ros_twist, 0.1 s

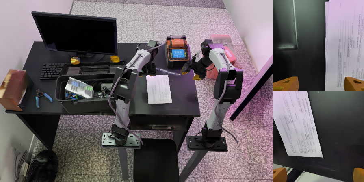R 347 -142 157, 7 43 -90, -15 -89 -44, 65. L 354 105 141, 22 0 -98, 7 -100 2, 45. Camera -464 132 1143, 57 2 -82, 4 -100 0

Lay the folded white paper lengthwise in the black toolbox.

right_twist: {linear: {x: -0.002, y: 0.000, z: 0.003}, angular: {x: -0.03, y: -0.01, z: 0.04}}
right_gripper: {position: 0.065}
left_twist: {linear: {x: 0.005, y: -0.007, z: -0.118}, angular: {x: 0.04, y: -0.03, z: 0.00}}
left_gripper: {position: 0.044}
